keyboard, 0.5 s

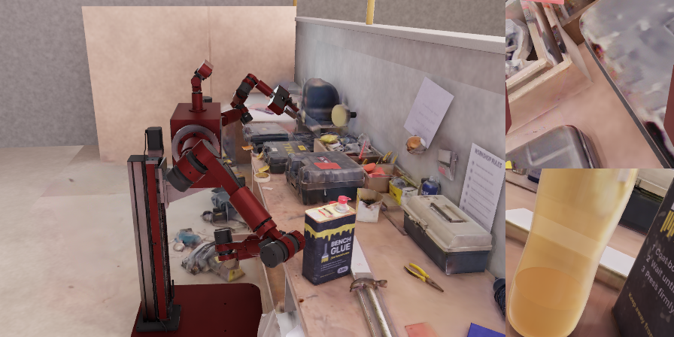R 177 814 1450, 94 -3 34, 31 -33 -89, 68. L 219 518 2259, 78 62 4, -27 39 -88, 52. Base. Head 0 40. Camera 901, 0 34 94, 100 0 0

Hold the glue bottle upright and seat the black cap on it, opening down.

R> d20 f18 w15 i13 e18 j18 L> x1
